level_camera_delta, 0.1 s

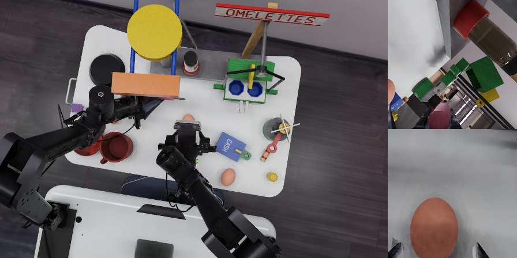R -19 961 43, 5 71 70, 100 -2 -5, 56. L -103 896 138, 86 40 32, 7 -70 71, 15. Camera 999, 0 100 5, 100 0 0

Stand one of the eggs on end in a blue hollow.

R496514516500497502501 L500500500500500500485
